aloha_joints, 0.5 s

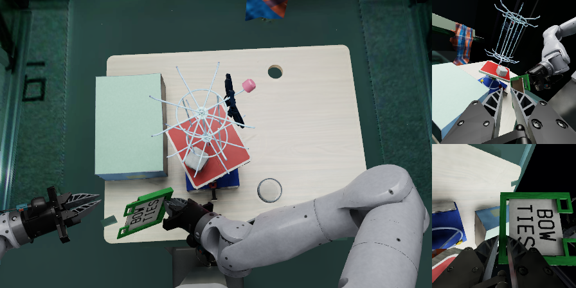R joints -38 -58 -35 -110 -80 35 28, 242 79 186, 48 66 -58, -30 74 60, 12. L joints 117 -19 -66 -85 -67 -26 -61, 242 236 261, 35 -91 -24, -83 -41 37, 14. Camera 149 -38 1163, 23 -1 -97, -5 -100 0
[2.039, -0.329, -1.146, -1.482, -1.175, -0.447, -1.056, 0.18, -0.668, -1.004, -0.611, -1.919, -1.398, 0.606, 0.480, 0.15]

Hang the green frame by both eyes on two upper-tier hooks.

[2.080, -0.321, -1.218, -1.561, -1.168, -0.429, -1.033, 0.17, -0.692, -0.876, -0.636, -1.981, -1.405, 0.664, 0.358, 0.00]
